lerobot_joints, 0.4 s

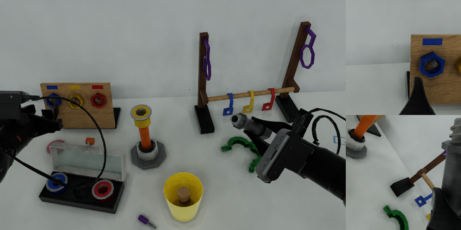R joints 17 105 -31 -23 -60 -38, 387 -114 151, 81 57 -16, 50 -51 70, 22. L joints 13 115 -50 24 -42 -15, 501 351 111, 94 -6 -34, -6 -100 0, 50. Camera 10 33 579, 70 2 -71, -1 -100 -4
{"right_j1.pos": 16.6, "right_j2.pos": 105.3, "right_j3.pos": -31.2, "right_j4.pos": -23.2, "right_j5.pos": -60.0, "right_j6.pos": -38.1, "right_grip.pos": 22, "left_j1.pos": 12.6, "left_j2.pos": 114.9, "left_j3.pos": -50.4, "left_j4.pos": 24.4, "left_j5.pos": -42.0, "left_j6.pos": -14.7, "left_grip.pos": 50}

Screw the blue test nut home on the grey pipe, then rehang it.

{"right_j1.pos": 16.6, "right_j2.pos": 105.3, "right_j3.pos": -31.2, "right_j4.pos": -23.2, "right_j5.pos": -60.0, "right_j6.pos": -38.1, "right_grip.pos": 0, "left_j1.pos": 11.4, "left_j2.pos": 118.6, "left_j3.pos": -55.4, "left_j4.pos": 23.3, "left_j5.pos": -40.4, "left_j6.pos": -13.3, "left_grip.pos": 52}
